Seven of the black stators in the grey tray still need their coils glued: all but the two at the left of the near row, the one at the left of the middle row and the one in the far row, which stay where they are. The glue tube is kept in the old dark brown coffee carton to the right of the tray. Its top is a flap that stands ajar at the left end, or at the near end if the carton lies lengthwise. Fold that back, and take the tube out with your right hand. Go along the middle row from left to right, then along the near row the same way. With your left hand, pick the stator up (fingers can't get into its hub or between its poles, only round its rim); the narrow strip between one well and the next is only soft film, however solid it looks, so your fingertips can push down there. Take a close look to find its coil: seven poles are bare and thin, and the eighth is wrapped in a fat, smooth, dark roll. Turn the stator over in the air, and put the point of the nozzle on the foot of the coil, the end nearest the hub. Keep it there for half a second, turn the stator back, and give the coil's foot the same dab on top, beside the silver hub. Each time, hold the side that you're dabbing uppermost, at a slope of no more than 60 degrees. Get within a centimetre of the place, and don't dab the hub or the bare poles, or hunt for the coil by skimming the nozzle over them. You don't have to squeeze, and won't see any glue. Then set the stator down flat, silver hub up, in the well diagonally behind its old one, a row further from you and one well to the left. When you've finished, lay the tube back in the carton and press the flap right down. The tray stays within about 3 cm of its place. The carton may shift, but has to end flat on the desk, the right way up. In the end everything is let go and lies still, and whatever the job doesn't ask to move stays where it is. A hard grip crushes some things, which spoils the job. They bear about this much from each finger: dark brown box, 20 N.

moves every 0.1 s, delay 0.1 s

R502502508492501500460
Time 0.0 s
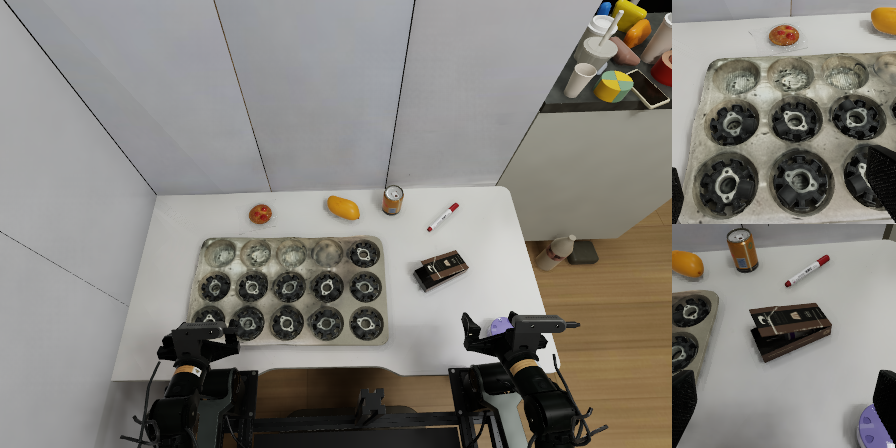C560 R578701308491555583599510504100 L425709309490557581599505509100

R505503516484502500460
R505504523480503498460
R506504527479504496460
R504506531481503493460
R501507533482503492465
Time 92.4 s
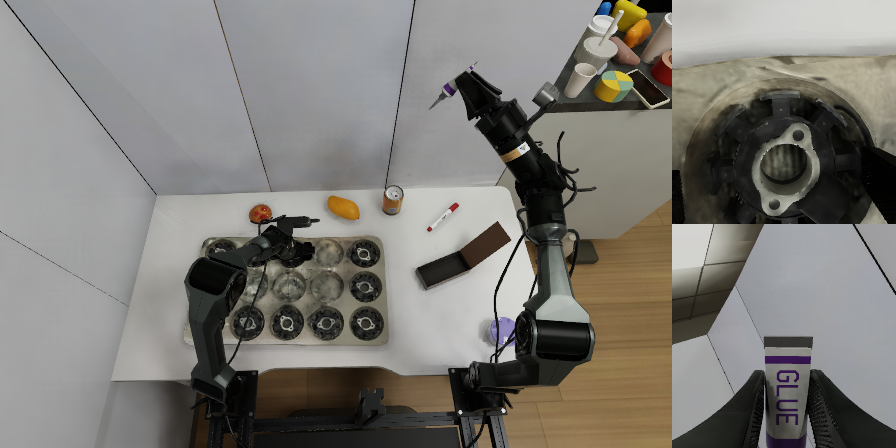C560 R553604381438452562543546578023 L460762377496596526600504499093

L527474496499517500507
L533486492498522501500
L534491490498524501500
L534493490498524501500
L534495489498524500500
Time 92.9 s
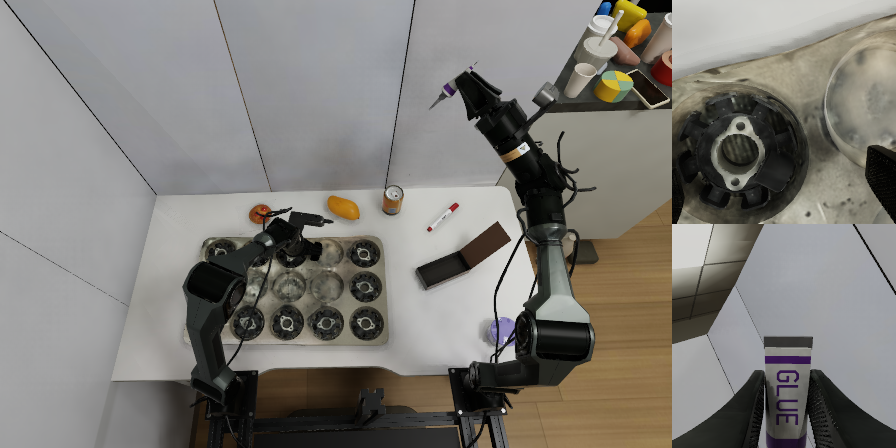C560 R553604381438452562543546578023 L472756374502597524595506468099

L533496488498524500500
L533497487498524500500
L533497486499524500500
L534497485499524500500
L534497484499525500500
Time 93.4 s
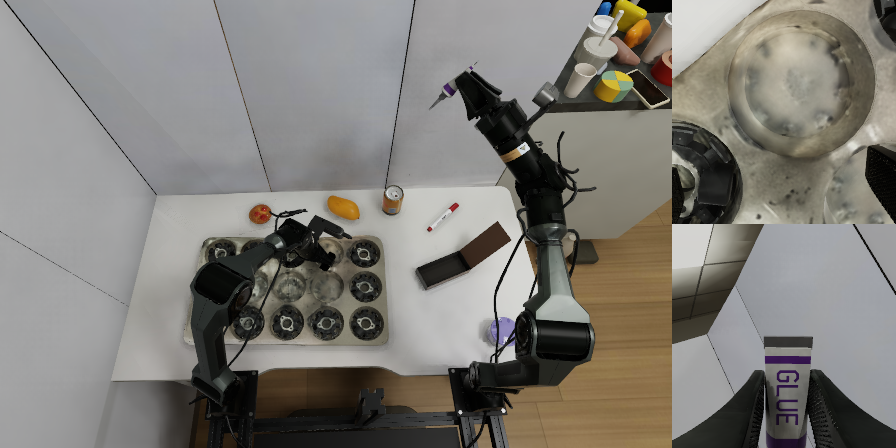C560 R553604381438452562543546578023 L483755370508597521581506441099

L533496484499525499500
L532496483499525499500
L532496482499524499500
L533496481499524498500
L533496481499524498500
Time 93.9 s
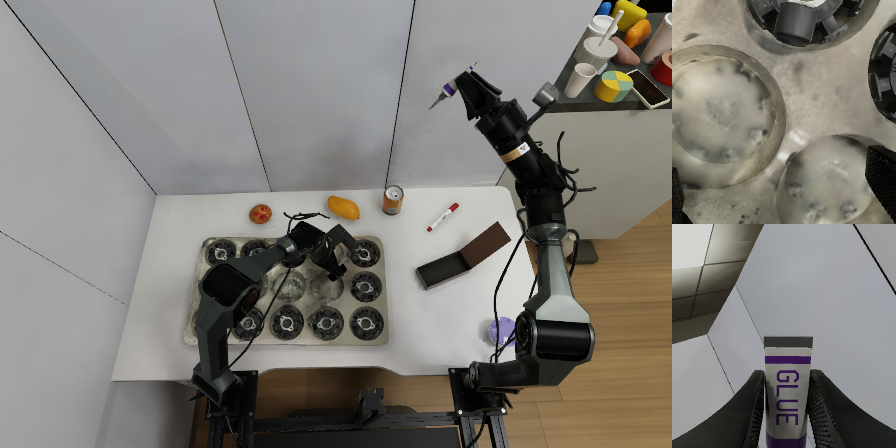C560 R553604381438452562543546578023 L495755363514598516557505418099

L532495480499525498500
L532495479499525498500
L531495478500525497500
L531495477500524497500
L523495484500516497500
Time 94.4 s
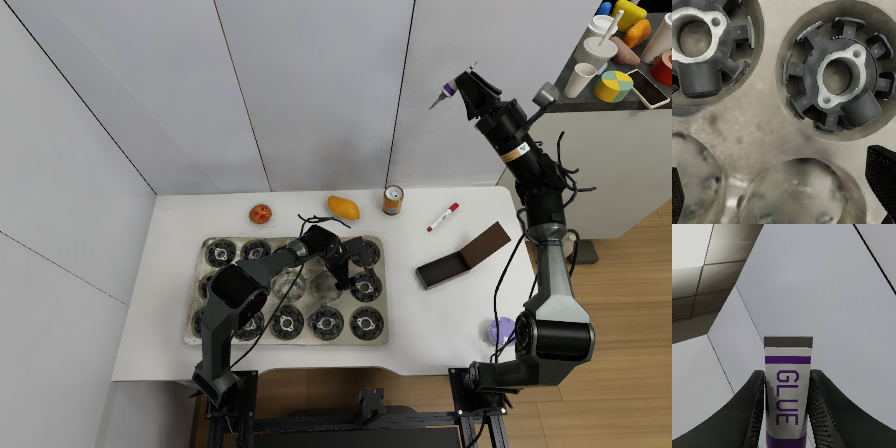C560 R553604381438452562543546578023 L506754355521597510526504403099

L521496485499515497500
L520497486499514497500
L520498485499514497500
L517497487499511498500
L514500490499508498500
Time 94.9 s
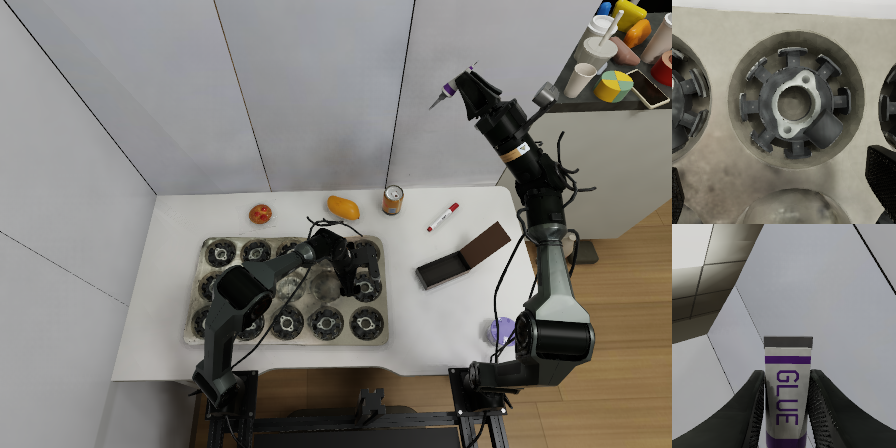C560 R553604381438452562543546578023 L512753350525597506508504400099

L512503493499505498500
L512505494499504498500
L512505494500504498500
L512504495500504498500
L513504495500503498500
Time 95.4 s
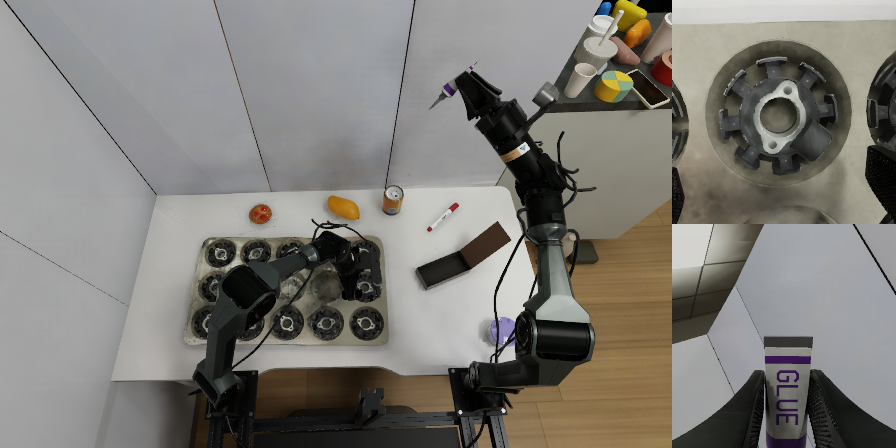C560 R553604381438452562543546578023 L514756348525597504502503400099

L511502496500502498500
L510499497
L509497499
L508497499
L508497499
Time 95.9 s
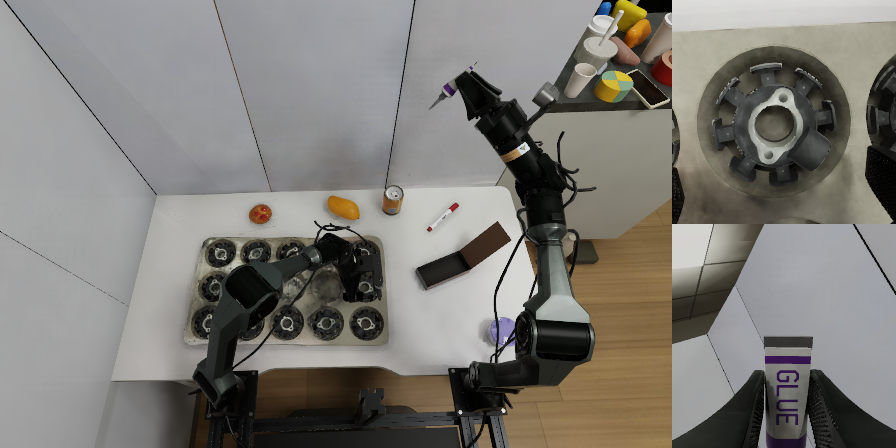C560 R553604381438452562543546578023 L514757348525597503501503400099

L508497499
L507497499
L505498499
L502499500
hold
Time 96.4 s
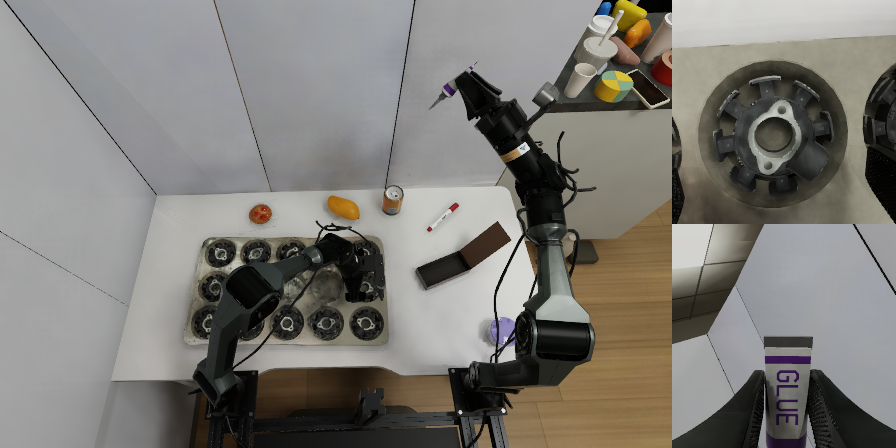C560 R553604381438452562543546578023 L516757347527596503500503400099

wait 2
L504509500
L508518500
L509522500
L508521499
L507518500
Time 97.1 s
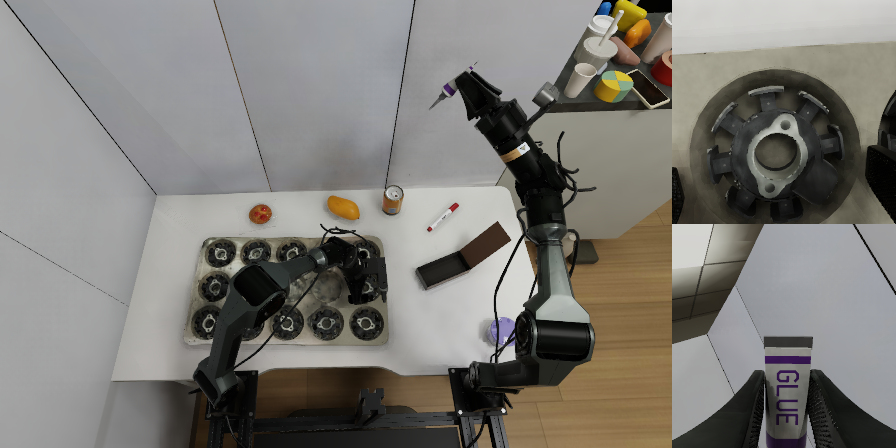C560 R553604381438452562543546578023 L519763347527596503500503400099

L507516500
L505510501500501499470
L503505500500501500470
L501501500500500500483
L500500501500500500488
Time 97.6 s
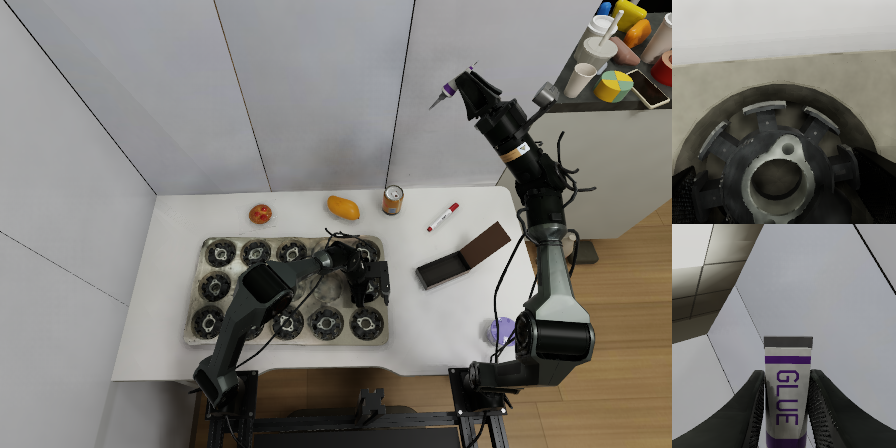C560 R553604381438452562543546578023 L520767347527596503500503400082

L500500500500500500488
L500500500501500500488
L500481501
L501462502502499499490
L504445507507498496490
L507433514512496492490
L510430518517495489490
L511430520519494487490
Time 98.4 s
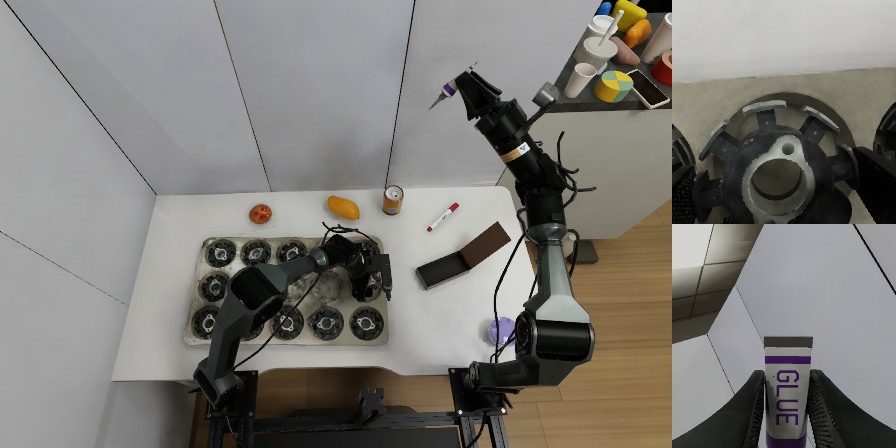C560 R553604381438452562543546578023 L522751350531594512503512401082

L512431520520494485490
L511433519520494484490
L513436520519494483490
L515437521519495482490
L518439524518496480490
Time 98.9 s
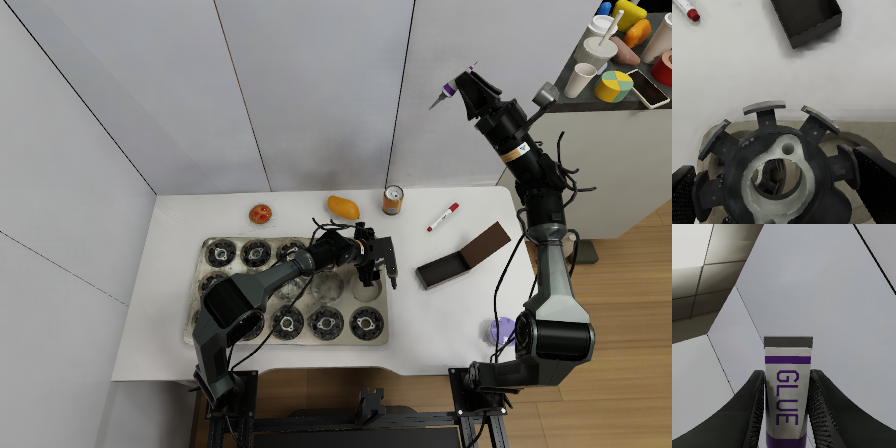C560 R553604381438452562543546578023 L528727358546580538514535408082

L520440525518496480490
L522442528519496479490
L525441531519497478490
L526438533520497477490
L525438533520498477490
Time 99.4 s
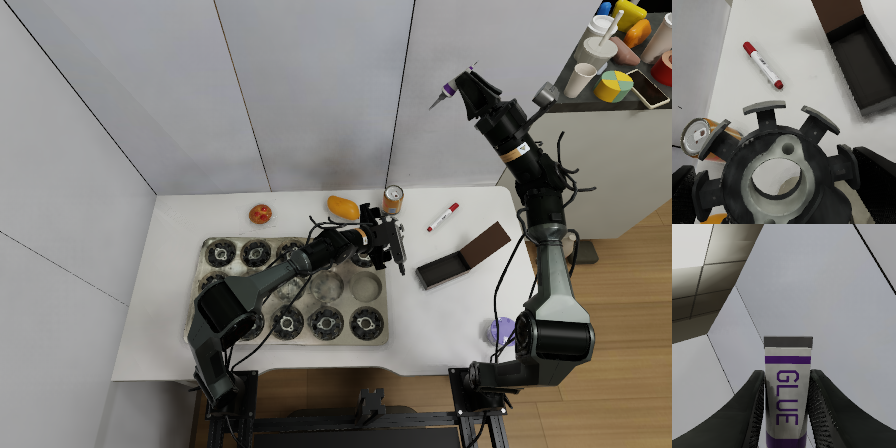C560 R553604381438452562543546578023 L537710369561557555527550418082

L521440531519497478490
L517439530519497479490
L513437528519497478490
L511435526519497477490
L508433522520498477490
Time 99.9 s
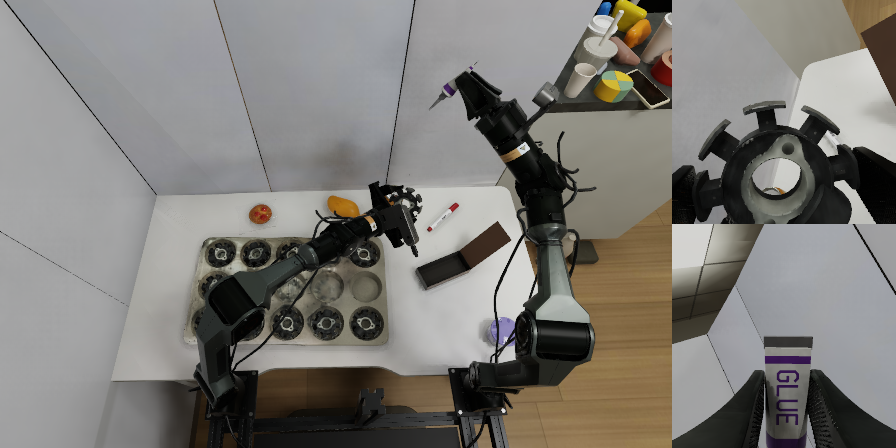C560 R553604381438452562543546578023 L546691380571524567544559432082

L505432519520498477490
L502432515520499477490
L499431513520499477490
L496432509520499477490
L493432506520499477490
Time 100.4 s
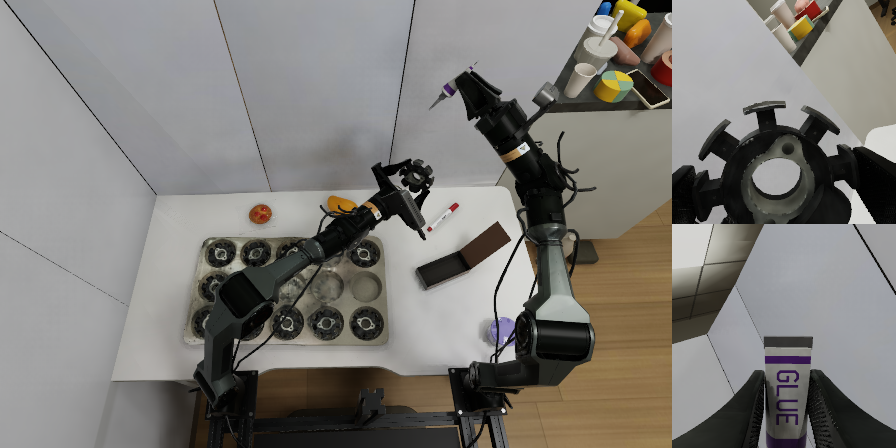C560 R553604381438452562543546578023 L549673386572491569559560447082

L490433502520499477490
L488434500521499478490
L484436497521500478490
L482437494521500478490
L479440491521500478490
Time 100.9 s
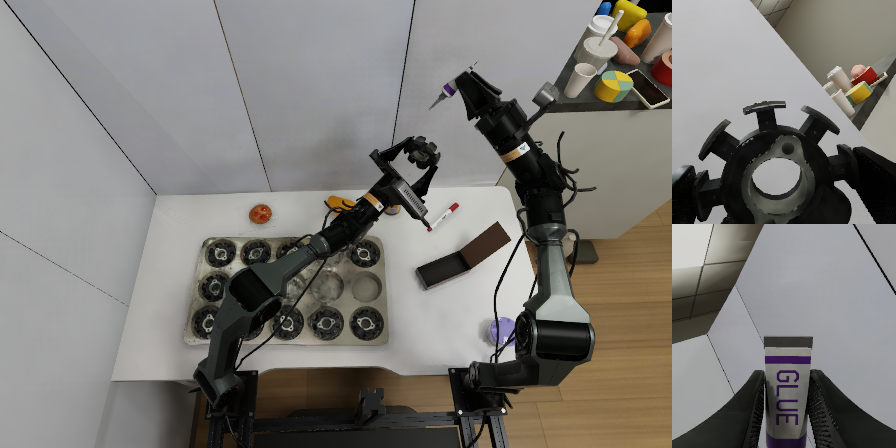C560 R553604381438452562543546578023 L547655387565458563574555461082

L478442488521501478490
L475446484520501478490
L473449482520501479490
L474455482518501481490
L476461483516501484490
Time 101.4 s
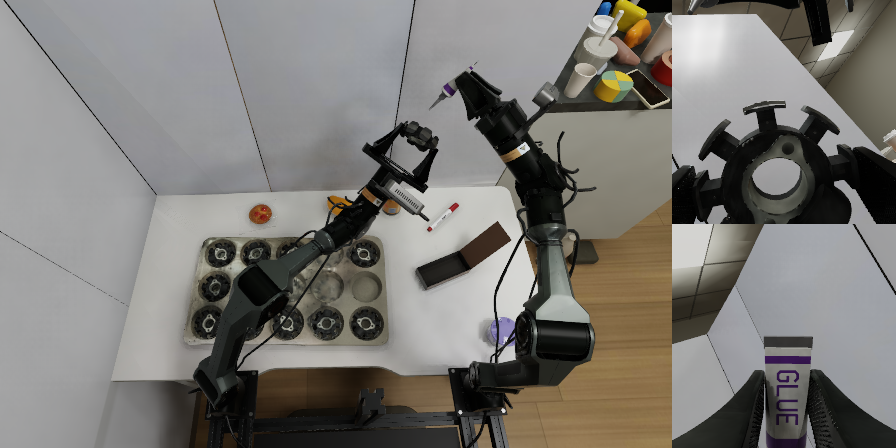C560 R553604381438452562543546578023 L542641383553432551585545471082

L479469486513501487490
L482475489510501490490
L486480492507501493490
L489483494505501495490
L490485495504501497490
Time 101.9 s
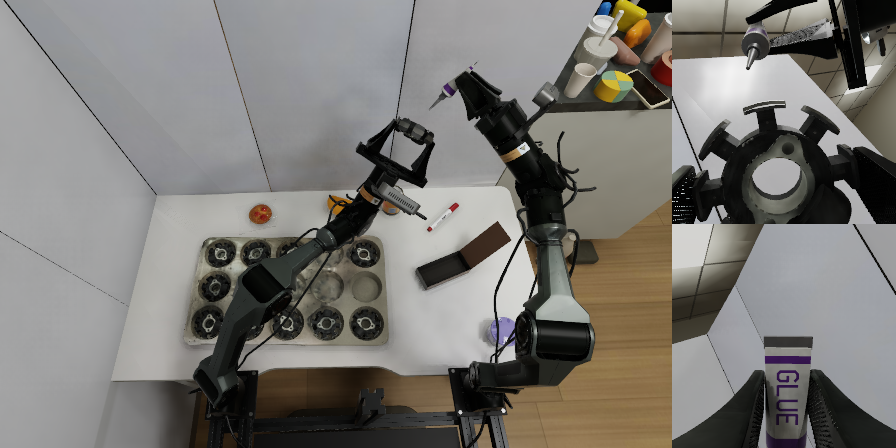C560 R553604381438452562543546578023 L539637381547423544588539474082

L490485495504501497490
L491485495504500497490
L491485495503500497490
L492487495503500497490
L493489496502500498490
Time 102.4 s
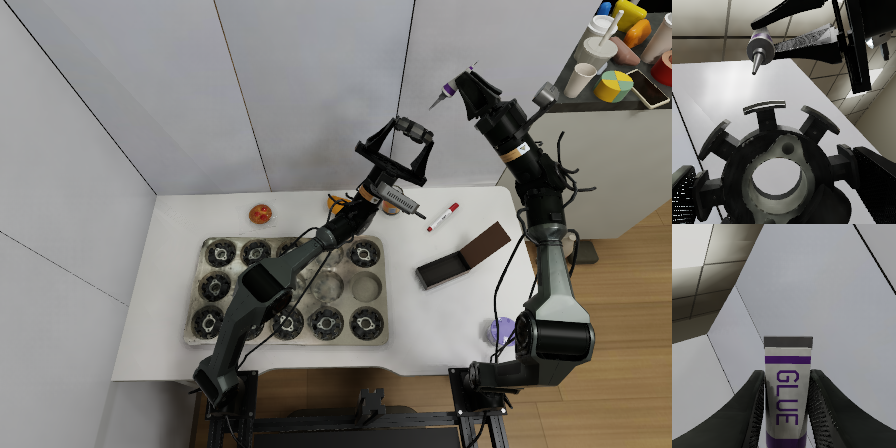C560 R553604381438452562543546578023 L538635380546422543589539475082

L495491497
L497494498
L499498499
hold
hold
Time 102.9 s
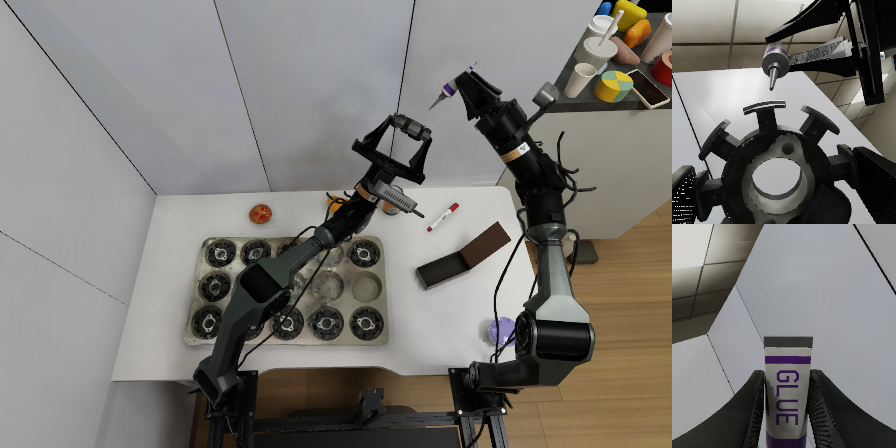C560 R553604381438452562543545578023 L536633379545421541589538475082

hold
R501507506
R501515512
R501521516
R502525520
R502526520
R502524517
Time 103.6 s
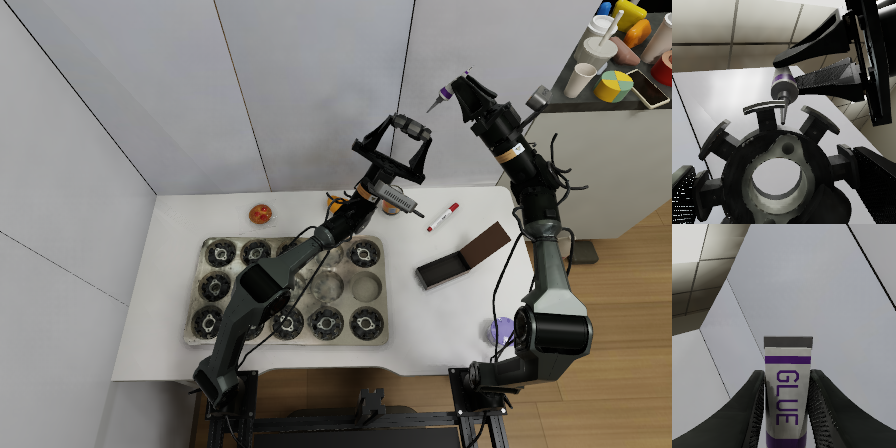C560 R554611386438453563544545578023 L536633379545421541589538475082

R501517511
R499514505
R497512501
R497512499
R498508499
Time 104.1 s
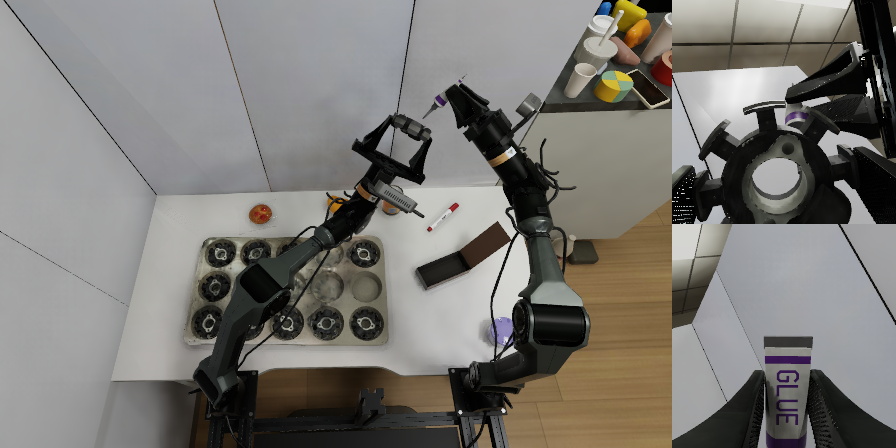C560 R553618389438453563544546577023 L536633379545421541589538475082

R498504496
R497502494502499502490
R497500494502499502490
R497500493502499502490
R497501493
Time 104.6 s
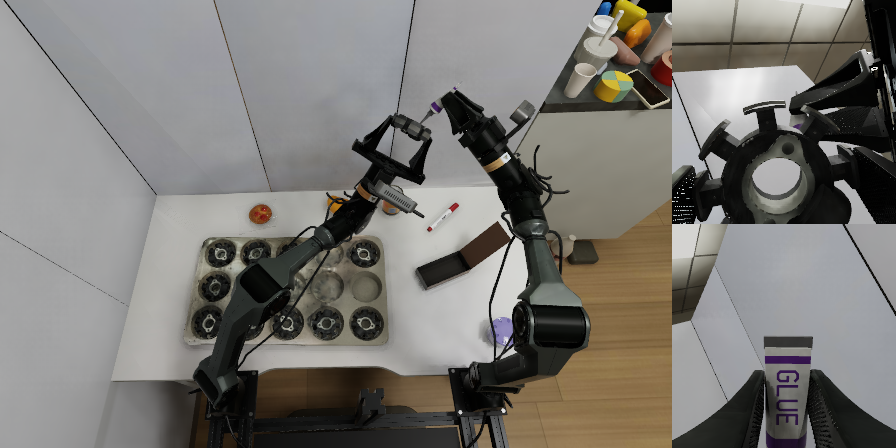C560 R552621388438453563544546577023 L536633379545421541589538475082

R498500494
R498499495
R497499495
R497499496501497501490
R497499496501497501490
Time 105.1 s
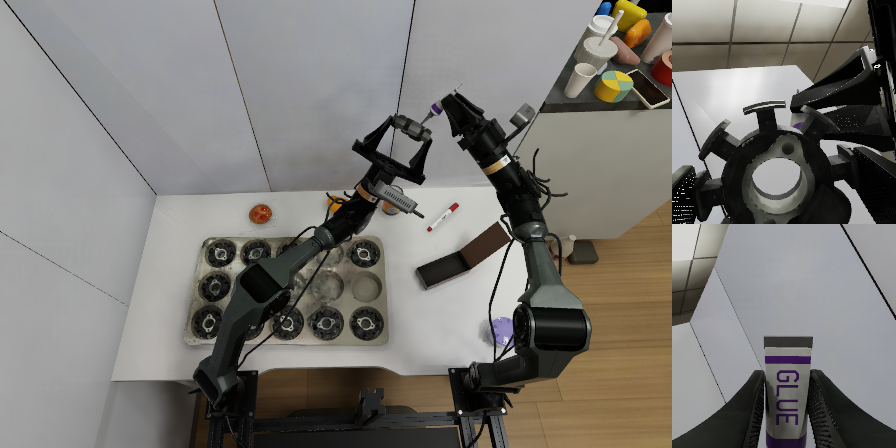C560 R552621387439452564545545577023 L537633379545421541589538475082

R497499496501497501490
R497499496
R497499497
R497500498
R497500498
R498500499
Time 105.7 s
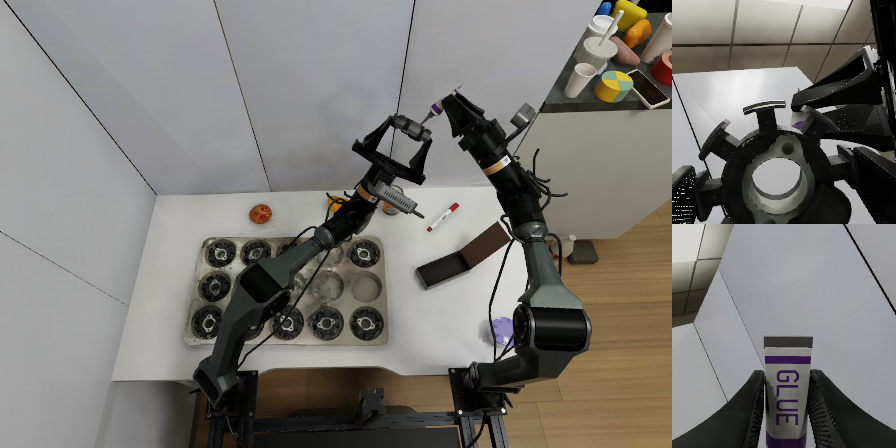C560 R552620387439451563544544578023 L536633379545420541589538475082

R498501499
R498501499
R498501499
R498501499
R498501500
R498501500
R498501500
R498501500
R501490501504502498490 L499500503496500503490
R504479502510505496490 L497500506492499505490
R501476499514507493490 L494502508486499509490
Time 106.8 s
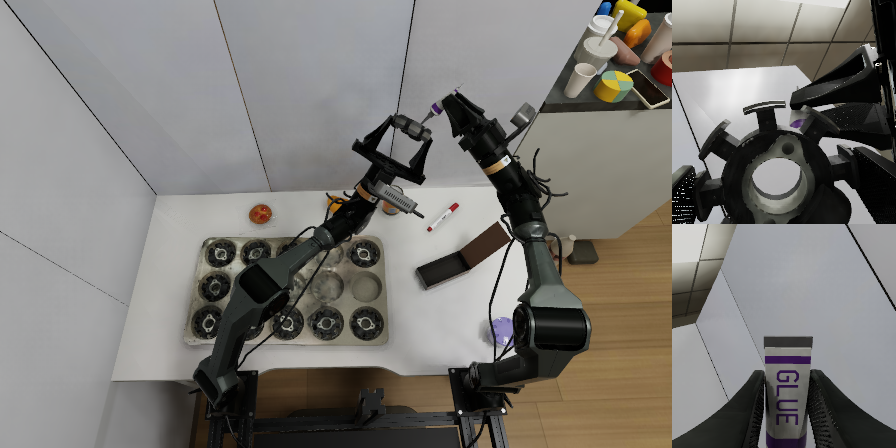C560 R551618386438449560543542580023 L537633380547423544588540474082

R500479499515510490490 L490504508483499510490
R497488498513512489490 L487507505481499511490
R494493497512512489490 L485510501480499511490
R491498492511512489490 L483514497480500511490
R489500487510511489490 L482518495480500511490
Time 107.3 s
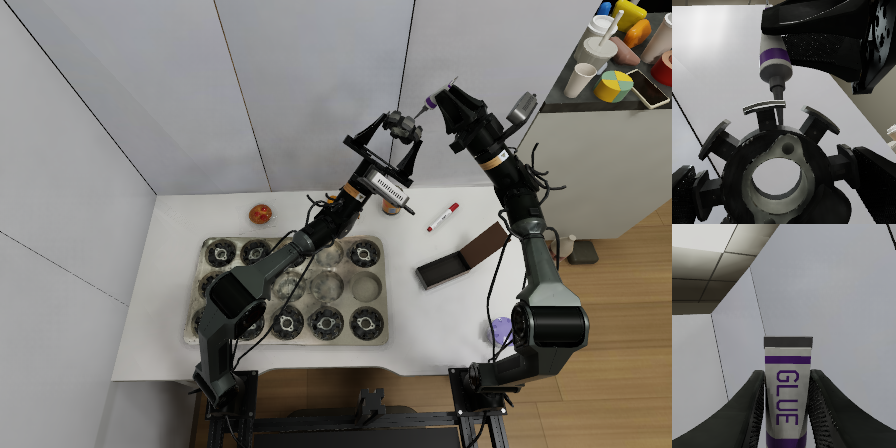C560 R546613381435446553550521584023 L532636382557448564581546465082

R486504484508510490490 L480522491481501510490
R485508483507509490490 L479525488481501510490
R484512483506508490490 L478526485482501509490
R484515484505508490490 L479527484483501508490
R483518484503507491490 L479526483484501507490
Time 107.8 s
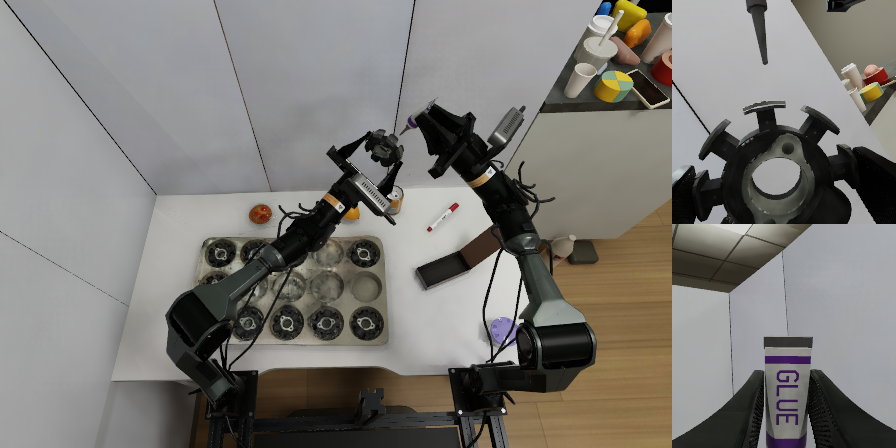C560 R535616369429448548553506585023 L524648378564479574573547451082

R483519485503506491490 L479526482485501507490
R483521487502505491490 L480525481486501506490
R484522488502505491490 L481525480487500505490
R484524489501505492490 L482524480488500505490
R483526490501504492490 L483524480489501505490
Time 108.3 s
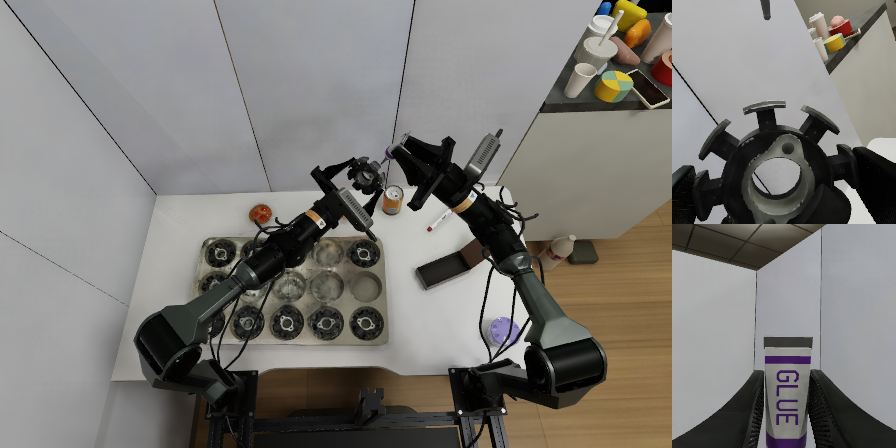C560 R525625357423453542549497587023 L515660370565504576568542440082

R483527491500503491490 L484523479490502505490
R484526492500503492490 L485522479491502504490
R484527492499503492490 L485522480491501504490
R483528492500502491490 L485521481492501504490
R484529493499502491490 L486520481492501504490
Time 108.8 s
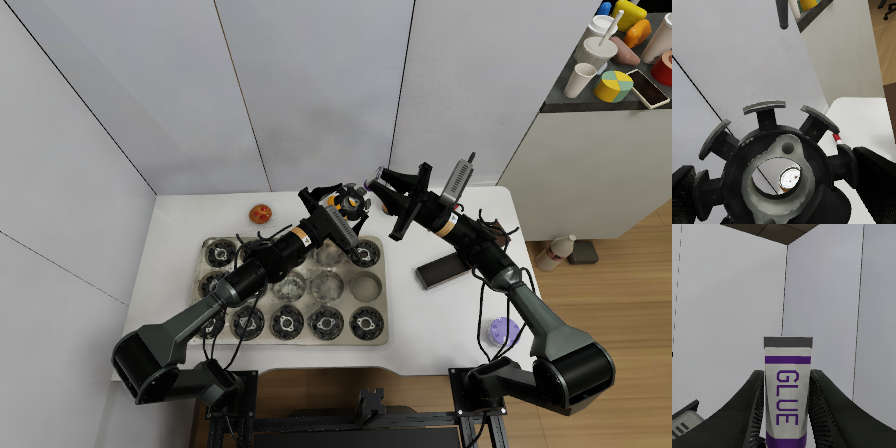C560 R515635348416460536542494591023 L508670360565522572563537432082

R484530493499502491490 L487520481493501504490
R483531493499501491490 L487519482493501503490
R482532494500501491490 L488519482492501503490
R482532495500501491490 L489518482493502503490
R482533495499500490490 L489518483494502503490
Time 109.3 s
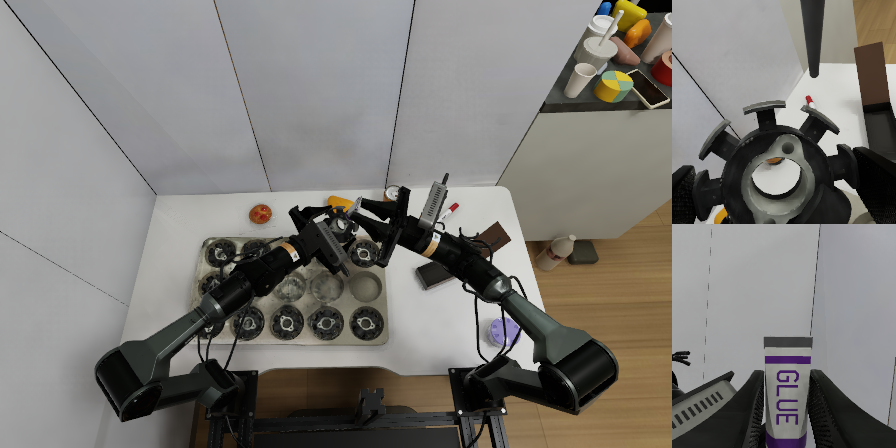C560 R506646338410467528533491594023 L502679352565536567559532426082

R481535497498500490490 L489517484495501503490
R480536498498500490490 L489517485494501502490
R479538497499500489490 L489516485494500502490
R481536498499500490490 L490515486495501502490
R487527503499502492490 L494511492497500501490
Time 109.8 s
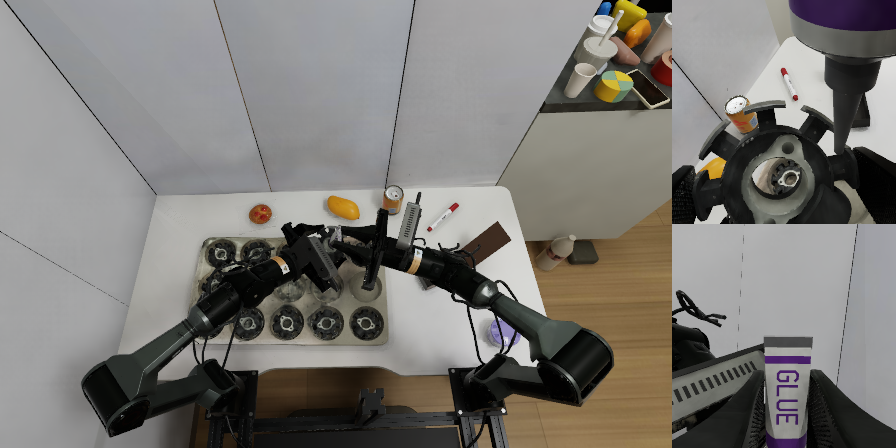C560 R497658330405476520522492597023 L497687344564545562556527422082

R492523510500504494490 L498505497
R494521514500505495490
R495522516501506496490 L500499503
R495521515501506497490 L501499503
R498514514501506498490 L501500503
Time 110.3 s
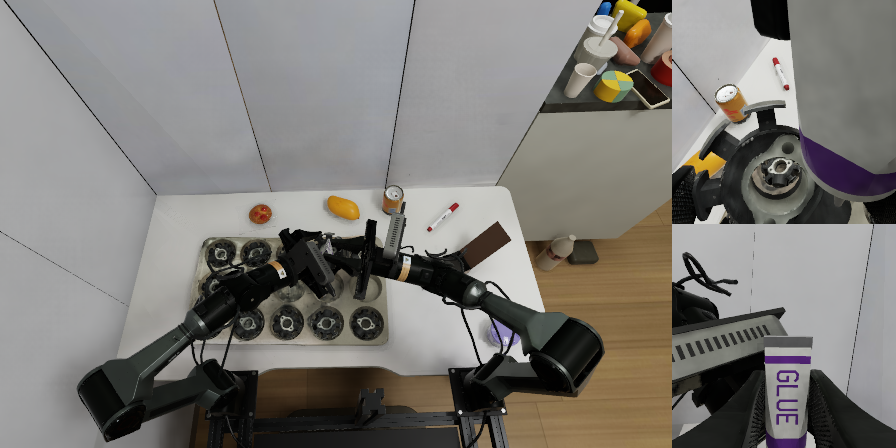C560 R493665329404480518520491598023 L497688342564547560556526421082

R499512514501506498490 L501499503
R499512513501506498490 L501498503
R498513513501506498490 L501498502
R499512513501506498490
R502510515501505497490
